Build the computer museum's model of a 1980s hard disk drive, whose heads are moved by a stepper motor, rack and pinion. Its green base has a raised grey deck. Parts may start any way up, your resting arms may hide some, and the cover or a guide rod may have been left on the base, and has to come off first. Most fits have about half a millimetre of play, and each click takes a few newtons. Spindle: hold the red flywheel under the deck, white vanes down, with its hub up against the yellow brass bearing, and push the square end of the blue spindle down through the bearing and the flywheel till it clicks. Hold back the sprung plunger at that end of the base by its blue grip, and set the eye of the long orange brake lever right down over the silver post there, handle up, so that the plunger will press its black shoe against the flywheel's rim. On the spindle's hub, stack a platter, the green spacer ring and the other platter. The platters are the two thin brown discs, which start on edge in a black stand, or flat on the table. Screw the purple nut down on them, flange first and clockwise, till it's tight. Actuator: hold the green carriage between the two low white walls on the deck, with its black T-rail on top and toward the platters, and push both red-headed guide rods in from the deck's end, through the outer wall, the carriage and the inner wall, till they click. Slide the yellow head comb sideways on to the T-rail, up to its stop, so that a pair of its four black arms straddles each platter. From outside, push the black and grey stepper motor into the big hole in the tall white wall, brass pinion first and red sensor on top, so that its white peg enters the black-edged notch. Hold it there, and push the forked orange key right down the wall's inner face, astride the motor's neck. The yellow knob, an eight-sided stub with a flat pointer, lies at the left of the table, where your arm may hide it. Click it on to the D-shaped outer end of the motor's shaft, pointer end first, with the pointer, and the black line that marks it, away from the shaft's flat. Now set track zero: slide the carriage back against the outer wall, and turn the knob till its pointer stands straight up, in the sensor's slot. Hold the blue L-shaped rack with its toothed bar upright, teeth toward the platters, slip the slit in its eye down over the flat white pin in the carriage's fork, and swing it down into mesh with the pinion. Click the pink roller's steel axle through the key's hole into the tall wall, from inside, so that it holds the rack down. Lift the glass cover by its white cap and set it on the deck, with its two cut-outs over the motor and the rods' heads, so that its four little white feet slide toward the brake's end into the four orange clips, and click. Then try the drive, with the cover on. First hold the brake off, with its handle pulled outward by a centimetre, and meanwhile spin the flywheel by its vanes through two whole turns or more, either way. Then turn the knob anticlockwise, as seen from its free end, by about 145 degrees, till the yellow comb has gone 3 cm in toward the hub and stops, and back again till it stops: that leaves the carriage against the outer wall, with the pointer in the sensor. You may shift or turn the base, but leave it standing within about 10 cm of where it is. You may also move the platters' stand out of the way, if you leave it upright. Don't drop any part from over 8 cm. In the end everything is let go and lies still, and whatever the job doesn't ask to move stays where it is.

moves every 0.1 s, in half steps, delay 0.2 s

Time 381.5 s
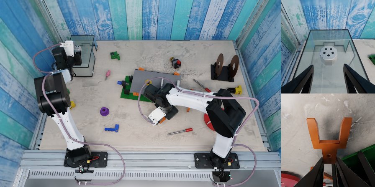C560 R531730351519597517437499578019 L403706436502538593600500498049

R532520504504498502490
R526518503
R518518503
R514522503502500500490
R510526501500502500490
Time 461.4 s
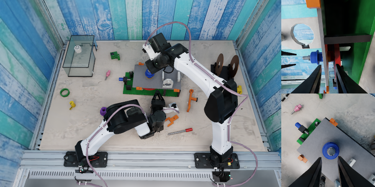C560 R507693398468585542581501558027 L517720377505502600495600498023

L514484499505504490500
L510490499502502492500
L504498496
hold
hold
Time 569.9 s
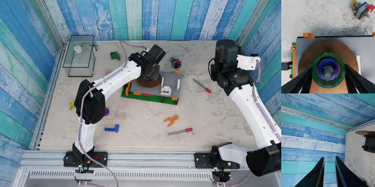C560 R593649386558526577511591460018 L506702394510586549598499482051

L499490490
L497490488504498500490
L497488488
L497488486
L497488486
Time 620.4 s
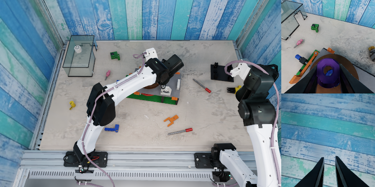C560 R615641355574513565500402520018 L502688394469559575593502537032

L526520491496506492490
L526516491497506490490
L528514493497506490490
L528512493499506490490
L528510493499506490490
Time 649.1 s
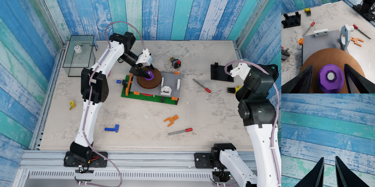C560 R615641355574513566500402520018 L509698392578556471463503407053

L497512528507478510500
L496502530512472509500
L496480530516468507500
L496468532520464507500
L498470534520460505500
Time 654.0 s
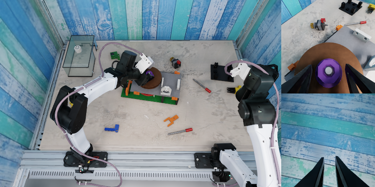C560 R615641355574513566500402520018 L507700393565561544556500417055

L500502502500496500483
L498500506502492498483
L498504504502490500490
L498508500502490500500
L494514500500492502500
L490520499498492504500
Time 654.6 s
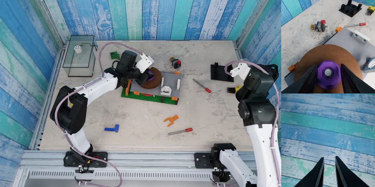C560 R615641355574513566500402520018 L508699393566560545557500418039

L486526499496492506500
L486526499496492506500
L486526499498492506500
L488526499498494506500
L488524499498494506500
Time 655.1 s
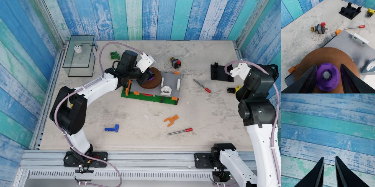C560 R615641355574513566500402520018 L508698393566559547558500418039

L494516500
L496510500
L498506500
L500504500
hold
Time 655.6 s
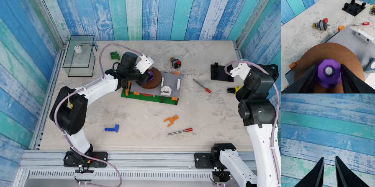C560 R615641355574513566500402520018 L507700393563561548560501420039

hold
L502500500500502500461
L502502500498502500461
L500502500500500500469
L500500500500500500469
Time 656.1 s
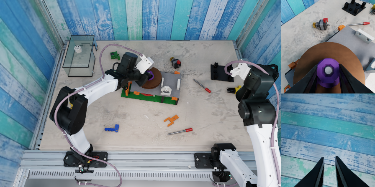C560 R615641355574513566500402520018 L507701393563561548560501420032

L500500500500500500469
L502502498500512500490
L502504494500522500490
L502504496500536500490
L506504496498548500490
L508504496496558500490
L508504494496562500490
L506502492498562500490
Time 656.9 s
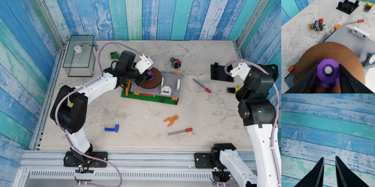C560 R615641355574513566500402520018 L507701393569561540549501413032

L505504490500562498490
L503506484500562498490
L501506476500564498490
L498508468496564498490
L496510460494562498490
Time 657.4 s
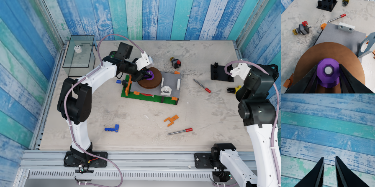C560 R615641355574513566500402520018 L507701392577562515520500402032

L494510462492548496490
L494508464492542496490
L494508466488538497490
L494506470486540497490
L492506470486540497490
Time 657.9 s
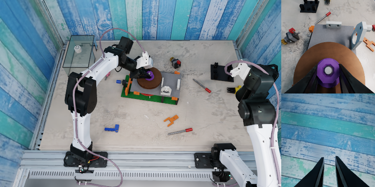C560 R615641355574513566500402520018 L507701392578563497493503400032

L491506472486538495490
L493504476486534495490
L495504482488526495490
L497504486490518493490
L498504492492512494490
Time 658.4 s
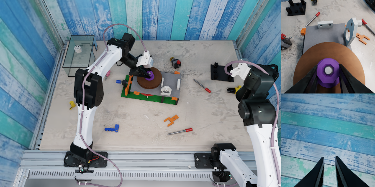C560 R615641355574513566500402520018 L508701391575564482475502403032

L500502498494510492490
L502502500494508494490
L500504496494508494490
L500504496494506492490
L500504498494506492490
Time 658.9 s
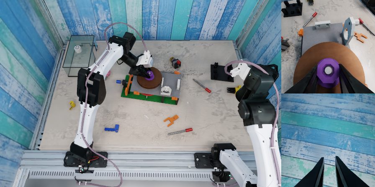C560 R615641355574513566500402520018 L508701391574564478471501404032

L500504498494506492490
L500504498494506492490
L500502496494504494490
L502502496494502494490
L502502498496502496490
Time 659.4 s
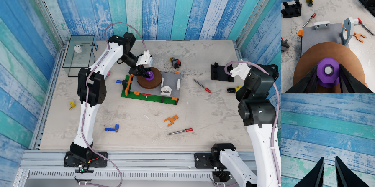C560 R615641355574513566500402520018 L507701391574563477469501405032

L502502498
L502502498
L504502496
L504502496
L502502498
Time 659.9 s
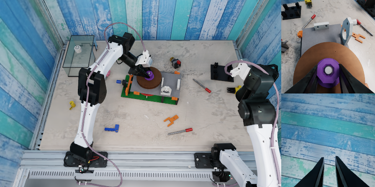C560 R615641355574513566500402520018 L507701391575561475468501405032

hold
L502502498498498500519
L502502498498500500519
L500502500498498500517
L496506498496498504500
L494508496496498506500
L494508496496498506500
L494504496496498506509
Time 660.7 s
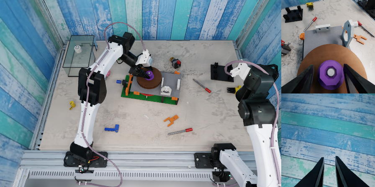C560 R615641355574513566500402520018 L508700392577559476468503405049

L494502496498498506509
L494502498498498506505
L494502498498498506500
L494502498498498506500
L494502498498498506500
L490498497498498506500
L488492499498498506500
L484482499498498506500
L480472501
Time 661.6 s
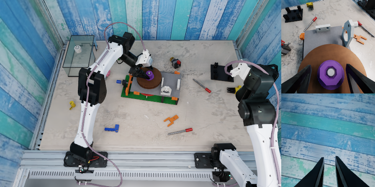C560 R615641355574513566500402520018 L508700392577559476468503405058

L466454506502496506500
L451444510504494508500
L442448507505484520500
L442456503504474532500
L442464499502466540500
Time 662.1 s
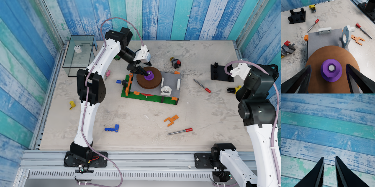C560 R615641355574513566500402520018 L505692394577560479470504405058

L442446497506458540500
L447450513512452537500
L450468530516450535500
L463498560521448529500
L470522581523448525500
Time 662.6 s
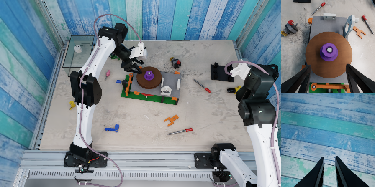C560 R615641355574513566500402520018 L496690394565575491490496401058

L478518575523458519500
L480510583529456516500
L481506589533454514500
L484496573530462510500
L484488579534458508476
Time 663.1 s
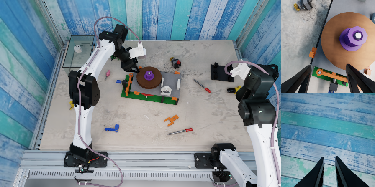C560 R615641355574513566500402520018 L491701404552585507516499401058

L484484587538454508476
L479492591538446508487
L477486595540444506500
L477478595544442502500
L475472595546440498500
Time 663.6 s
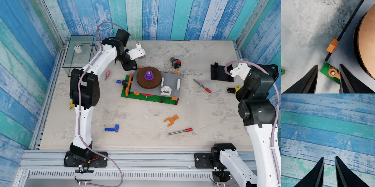C560 R615641355574513566500402520018 L487711414540588524540507409035

L473466591546440496500
L473452591550438495500
L473442589553440491500
L472440583553440489500
L470432577555440487500
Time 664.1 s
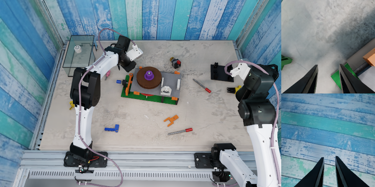C560 R615641355574513566500402520018 L482721423526586544566517427035

L468424574557440485500
L468418570557440483500
L467410566559440479500
L465406562561440477500
L463406556561440477500
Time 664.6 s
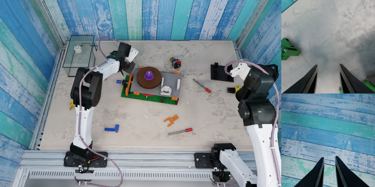C560 R615641355574513566500402520019 L476727430512578561586523454035

L463402554561442475500
L463398550563442473500
L462402544564444471500
L458406536562444471500
L458408532564444469500
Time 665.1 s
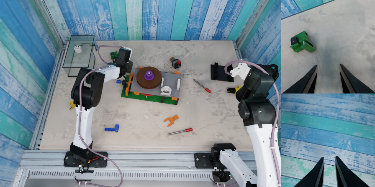C560 R615641355574513566500402520019 L469728434497566575597520486035

L456412530564446469500
L467416526553458477500
L474428529543468482500
L482442531537476488500
L484456529530480492500
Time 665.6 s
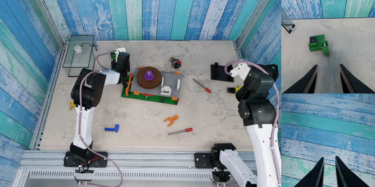C560 R615641355574513566500402520019 L463726436485551585599508513035

L482466529526484495500
L482470529522484495500
L482466531524484495500
L484462533524486495500
L486454533526486495500
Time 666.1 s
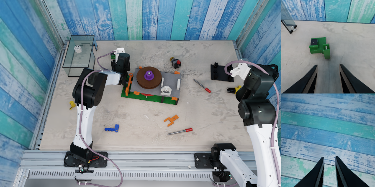C560 R615641355574513566500402520019 L463727437483548586598504517035

L486446531526486495500
L484440531526486495500
L484440529526486495500
L484442529524486497500
L485444527524486497500
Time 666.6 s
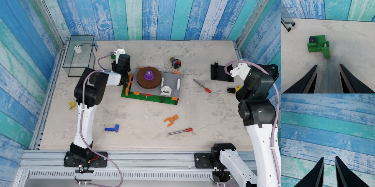C560 R615641355574513566500402520019 L463729438483547586598503517035

L485450523522488497500
L487466515516490497500
L490480509508494498500
L494490506
L498496502
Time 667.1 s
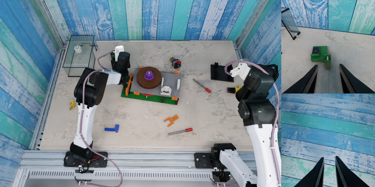C560 R615641355574513566500402520019 L462723441479539590597500523035

hold
L502504498
L502504498
L502504498
L502504498
L502504498
L502504498
L502504498
L502504498
L502504498
L502504498
L502504498
L502504498
L502504498
hold
L501516510
L501526520
L499532526
L497524522
L497512520
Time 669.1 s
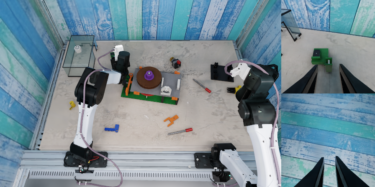C560 R615641355574513566500402520019 L461724443478538590597500524035

L499504522
L501502522
L499508520
L497508518
L497504518
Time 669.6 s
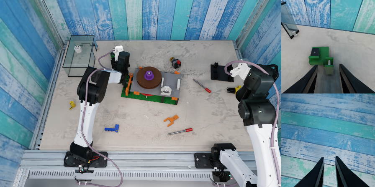C560 R615641355574513566500402520019 L460728445477540589597501525035

L499502520
L501496518
L501492516506502500500
L501488512506502500500
L503486512506502500500
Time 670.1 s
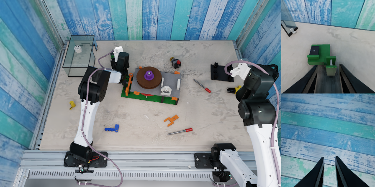C560 R615641355574513566500402520019 L459732447477541588597501525035

L501486512506502500500
L501488512506502500500
L501490510
L502494506
hold
hold
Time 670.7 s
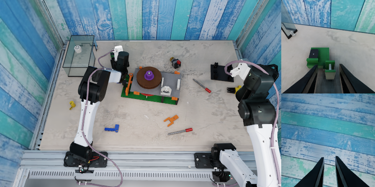C560 R615641355574513566500402520019 L459730448477539589597500525035

hold
R493514512492494500500 L500500500500500500476
R489530521486488499500 L500500500500500500476
R480554537474480501500 L500500500500500500476
R474576545462474500500 L500502500500500500486
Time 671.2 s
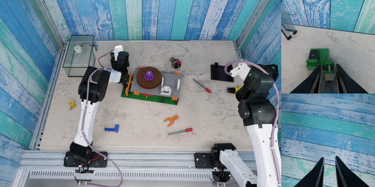C560 R614641355574513566500402520019 L459730448478538590597500524019

R478574539464478500500 L500502498500500500487
R476590539458476500500 L498494496496500500487
R472596535458474502500 L498488494494500502490
R477584527464478502500 L496486492492500502490
R473588525462476504500 L499466490490498501490
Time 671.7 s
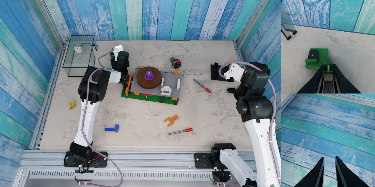C560 R611650362565524572497406534019 L459730448478538590597500524014

R471594523460474504500 L501446486490498503490
R475584519464478504500 L501444484490498503490
R475586513462478504500 L515424475492500502490
R476582509464478506500 L534402470
R474586507464478506500 L544382466498502498490
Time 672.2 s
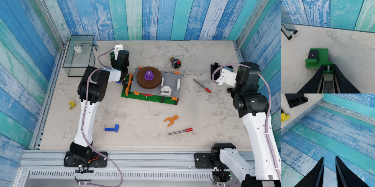C560 R606662367555539574494414550019 L459729448477542588597503524014

R472592505462476508500 L558370461
R470594500462476508500 L562368457504502496490
R470592496461476510500 L554376453504500496490
R476574495470482506500 L532404460
R476572491470482508515 L528408455502496498490
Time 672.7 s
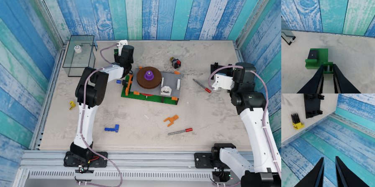C560 R602674368544554572491423563019 L469716444482544588598504518014

R475576487468482508515 L533406452504496498490
R473584485463480510508 L543394444504498498490
R477574485468484508500 L537398452506496496490
R475574481467482510500 L541402450508496494490
R473576477467482512500 L543412446508496494490
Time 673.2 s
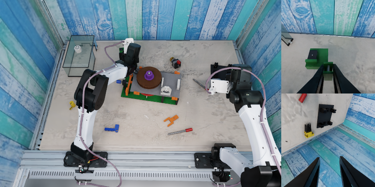C560 R598683368534565568489431572033 L478708438485545588599504514014

R469584474463480514500 L553420439506498496490
R475572475467484510500 L541426448506498496490
R471570472467482512500 L541422446506498496490
R470572466467482514500 L539418442506498496490
R466580462463480518500 L545414436506498496490
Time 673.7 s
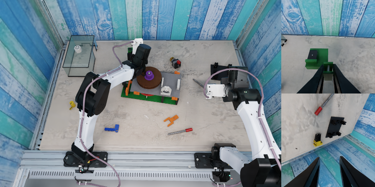C560 R594692367524575561486440579033 L490702431490545589600503509014

R474568465467484514500 L537420444508498496490
R470566462467484514500 L535420440508498496490
R466566458467482516500 L531422436506496496490
R462574452463482520500 L536420428506498496490
R470564456467484516500 L527422439506498496490
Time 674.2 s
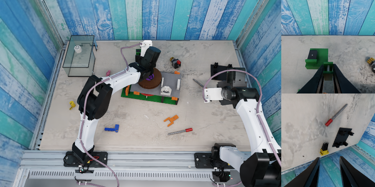C560 R590699364513583554484448584033 L501698423495545589600503504014

R468560452467484518500 L525420435506498496490
R465558448465484520500 L523420433506496496490
R461564442461482522500 L530418423506498496490
R467556448465486518500 L519424433506498496490
R465554444465486520500 L520422431508498496490
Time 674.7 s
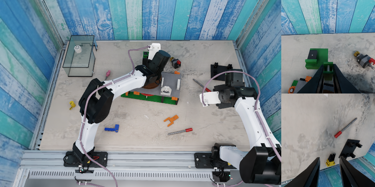C560 R585706360502590544482457589033 L511693414499545589600503499014

R463550440465486522500 L516420431508496494490
R459556434461486526500 L522416423510498495490
R465548438465488522500 L513420433508498494490
R463544436465488524500 L518426431510498493490
R459540432465488526500 L519434433510498491490
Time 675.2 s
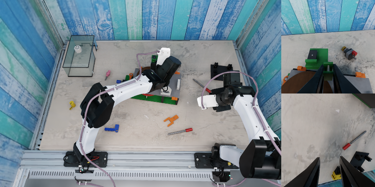C560 R580712356490594533481466592033 L521689403505544590600502493014

R456544426460486530500 L528440425510498491490
R463538432465488524500 L517444437509498490490
R461532432465490526500 L519458441509498490490
R458528430465490528500 L519474447508498492490
R454530424460490532500 L527486439510498493490
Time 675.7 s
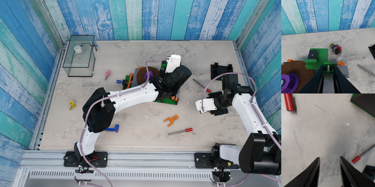C560 R576716351478595522479474594033 L532686391512542590599500487014

R462528428463492526500 L521488449508498492490
R456522422460492532500 L523512449508498494490
R448518415458492538500 L518538453506498496490
R452516419458494536500 L510542462
R446514415456494540500 L506556470502496502490
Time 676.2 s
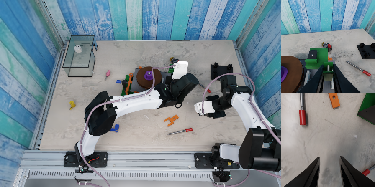C560 R571719346466594511479481596033 L539685383518538591598496482014

R438510413454496544500 L499560478
R436530415456496540500 L489560485502494502490
R438544423462498534500 L487560487502494504490
R456518462477500525500 L485550485502494506490
R472484505493504518500 L485542485502494506490
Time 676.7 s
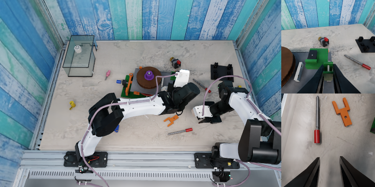C560 R564724338450587495479493598033 L542696380520539590598497480014

R486452537503510512500 L483528485502494504490
R491436552507512510500 L485518485502494504490
R493430554509512510500 L485512485502494504490
R496428544507512510500 L487510487502494504490
R498426538505512510500 L487510487502494504490
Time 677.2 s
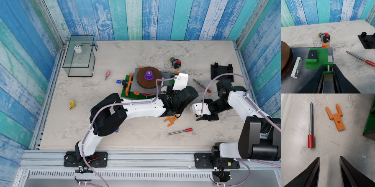C560 R562721344447585501482487597033 L542701379519540590598498480014

R500424534504512508500 L487510487502494504490
R501420528503512510500 L487510487502494504490
R501420522503512510500 L488506491
R501420520503512510500 L490502497
R501418516503512510500 L494498502
